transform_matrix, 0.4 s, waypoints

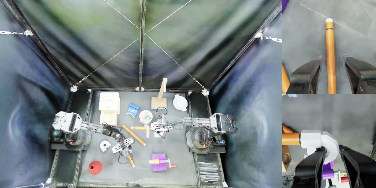R 22 -153 186, -1 -9 -100, 7 -99 9, 21. L -115 81 63, -48 -28 -83, -51 86 0, 35. Camera -228 11 1225, 45 -1 -89, 2 -100 3
right matrix: 0.997 0.074 -0.010 0.022 0.073 -0.994 -0.086 -0.153 -0.016 0.085 -0.996 0.186; gripper: 0.021
left matrix: -0.716 -0.506 -0.481 -0.115 -0.422 0.863 -0.279 0.081 0.556 0.003 -0.831 0.063; gripper: 0.035

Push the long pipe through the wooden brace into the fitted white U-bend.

right matrix: 0.997 0.073 -0.010 0.022 0.072 -0.993 -0.090 -0.153 -0.017 0.089 -0.996 0.185; gripper: 0.000
left matrix: -0.718 -0.501 -0.484 -0.111 -0.421 0.866 -0.272 0.084 0.555 0.008 -0.832 0.013; gripper: 0.042
